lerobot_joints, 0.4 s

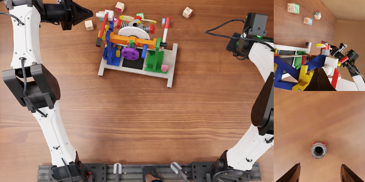R joints -11 115 78 -24 9 15, 468 -369 68, 44 -24 -86, -48 -87 0, 48. L joints 10 140 138 -74 64 -18, 526 197 219, 29 -86 -41, 14 -39 91, 0. Camera 37 35 886, 30 0 -95, -1 -100 -1
{"right_j1.pos": -11.3, "right_j2.pos": 114.8, "right_j3.pos": 78.2, "right_j4.pos": -24.5, "right_j5.pos": 8.9, "right_j6.pos": 15.2, "right_grip.pos": 50, "left_j1.pos": 10.3, "left_j2.pos": 139.6, "left_j3.pos": 138.3, "left_j4.pos": -73.5, "left_j5.pos": 63.8, "left_j6.pos": -18.1, "left_grip.pos": 0}

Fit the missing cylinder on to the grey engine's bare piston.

{"right_j1.pos": -11.7, "right_j2.pos": 117.4, "right_j3.pos": 78.7, "right_j4.pos": -22.3, "right_j5.pos": 8.1, "right_j6.pos": 14.7, "right_grip.pos": 50, "left_j1.pos": 10.3, "left_j2.pos": 139.6, "left_j3.pos": 138.3, "left_j4.pos": -73.5, "left_j5.pos": 63.3, "left_j6.pos": -18.2, "left_grip.pos": 0}
